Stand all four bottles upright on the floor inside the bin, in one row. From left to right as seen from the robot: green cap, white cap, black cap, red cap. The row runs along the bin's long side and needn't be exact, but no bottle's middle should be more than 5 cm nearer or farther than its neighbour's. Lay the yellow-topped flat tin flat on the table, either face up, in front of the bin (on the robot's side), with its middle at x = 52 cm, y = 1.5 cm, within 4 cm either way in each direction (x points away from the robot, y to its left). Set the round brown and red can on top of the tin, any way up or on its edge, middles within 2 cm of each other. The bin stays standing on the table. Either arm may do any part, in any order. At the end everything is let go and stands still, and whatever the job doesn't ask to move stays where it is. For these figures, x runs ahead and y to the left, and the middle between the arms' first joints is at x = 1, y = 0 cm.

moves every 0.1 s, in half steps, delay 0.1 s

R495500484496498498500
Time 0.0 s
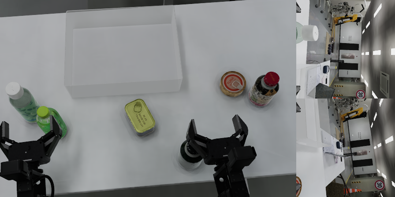C567 R542711331485504599598513515107e561689192 L430704330487492599599497512107e441691191

R492498467492498496500
R489498445486496491488e557476455
R486498433483496489487e575468450
R482498433483492487475
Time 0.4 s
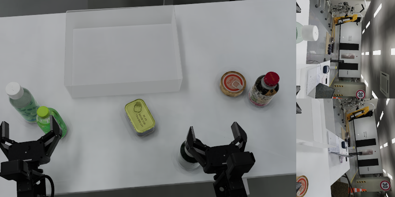C567 R541710324484512598598510514101e565686186 L430704330487492599599497512107e441691191

R481498437483492489482
R485498441484494491476e556466469
R487496445484494491484e559466477
R487498451487492489488
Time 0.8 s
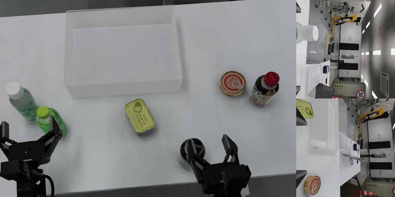C567 R538710312482525595598505517072e576680179 L430704330487492599599497512107e441691191

R488496459490496493495
R493500474494498496500
R495498478494498498500
R495498478494498498500e520486493
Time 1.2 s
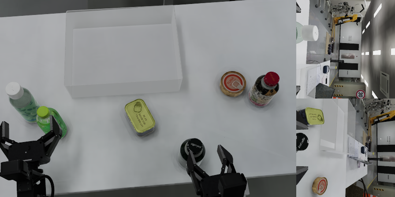C567 R536710305481532593598502520064e580676175 L430704330487492599599497512107e441691191

R495498480496498498500e518488495
R495500484496498496500
R495500484
R495498484496498498500
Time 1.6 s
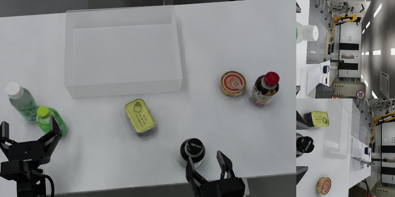C567 R535710301481535592598501520064e583674174 L430704330487492599599497512107e441691191

R497500490
R498496492
R499498488
R498498492
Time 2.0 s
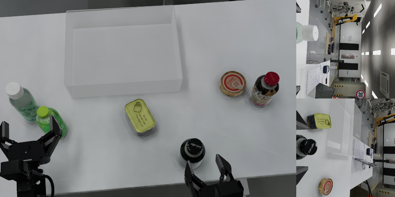C567 R534710299480537591598500521064e583673173 L430704330487492599599497512107e441691191

R498498496
hold
hold
hold
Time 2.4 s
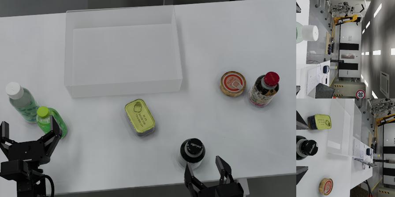C567 R534710298480537591598500521064e583673172 L430704330487492599599497512107e441691191

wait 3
R497512516
R494522532
R492526544
R489526549
R489524545
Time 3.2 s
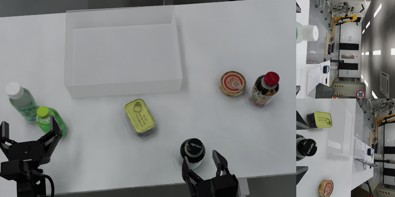C567 R533714304480537591598500521064e582676177 L430704330487492599599497512107e441691191

R490520537
R492514530
R495510524e502512528
R497504514500500500460e507506520
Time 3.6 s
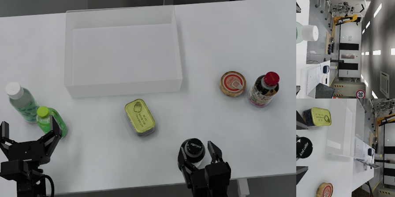C567 R531718310480537591598500521064e579681183 L430704330487492599599497512107e441691191

R500502508500500498460
R500500504500500500469
R500500502500500500484
R500500502500500500484
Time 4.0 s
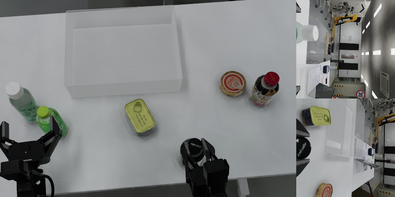C567 R531719312480537591598500521038e580681185 L430704330487492599599497512107e441691191

R500500502500500500484
R500488502
R500476502
R500444504
R502418504
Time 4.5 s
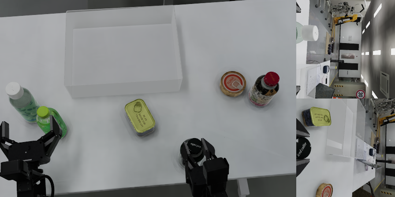C567 R531716311480539590598500521038e580681185 L430704330487492599599497512107e441691191

R500438504
R500474504
R502496502
R502496502
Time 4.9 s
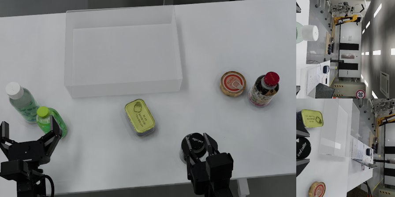C567 R531708311480538590598500521038e581681185 L430704330487492599599497512107e441691191

R502496502
R500496502
R500496502
R502496502
R502496502
R502496502
R502494502
R502494502
R500496502
R500496502
R500496502
R500496502
R500496502
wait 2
R495490514
R491484526
R483470547502498502490
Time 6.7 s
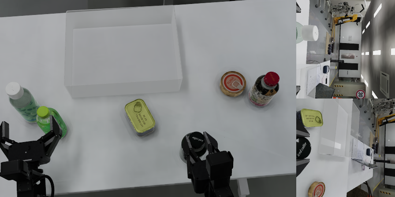C567 R531707313480538590598499521038e581682187 L430704330487492599599497512107e441691191

R479464559
R480458567502496500490
R478458567e489520584
R478456569
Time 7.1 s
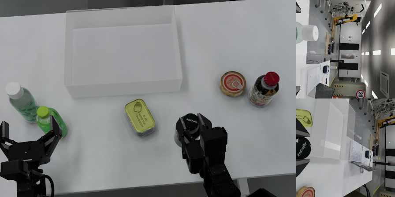C567 R527702324478539589597500524038e578686199 L430704330487492599599497512107e441691191

R478458569504496500490
R478458569
R478458567502496500490
R476458567e489496586
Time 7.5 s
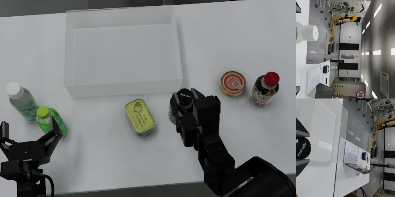C567 R523695337476538589597500526038e575688215 L430704330487492599599497512107e441691191

R476458567502496500490e493490586
R480460567
R478462567502496500490
R468466566
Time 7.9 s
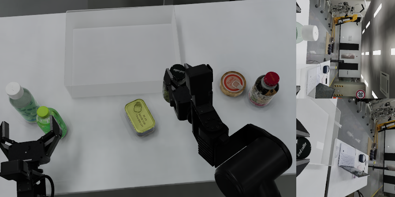C567 R519688349474538589596500528038e572687231 L430704330487492599599497512107e441691191

R468470568502496500490
R464478568e492472574
R464484566502496500490e494468570
R466502562
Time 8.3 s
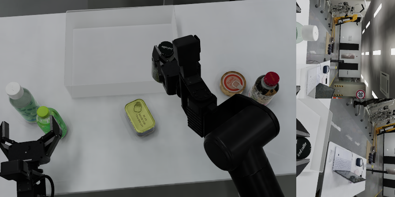C567 R512685362471538588595501531038e568683244 L430704330487492599599497512107e441691191

R461514558500498500490
R452534541
R452542533500496500490e486484529
R457552522e495486522
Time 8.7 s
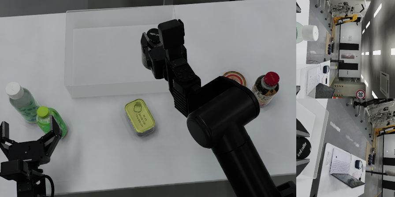C567 R504689373469538587595501533038e564679253 L430704330487492599599497512107e441691191

R471554518500498498490
R473554515
R467552508
R470546506e489492513
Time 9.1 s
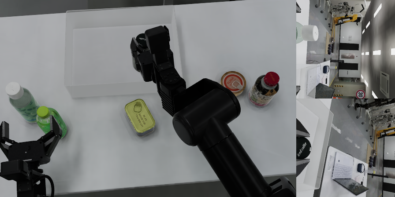C567 R498701376469538587594500534038e561678255 L430704330487492599599497512107e441691191

R474542505e493490516
R488538507
R490532507
R486518503
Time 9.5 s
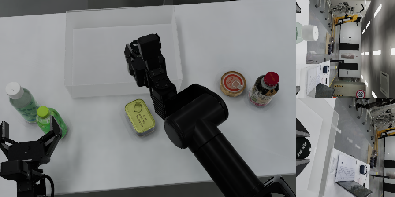C567 R495709377469538587594500534038e559677257 L430704330487492599599497512107e441691191

R488514501
R492516502e505490514
R492516500e509488515
R502512506
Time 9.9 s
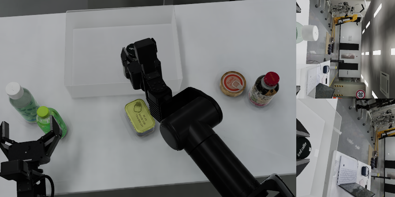C567 R492714377468538587594502534038e557676258 L430704330487492599599497512107e441691191

R504510506
R498512502
R494510500
R494512500e503492510
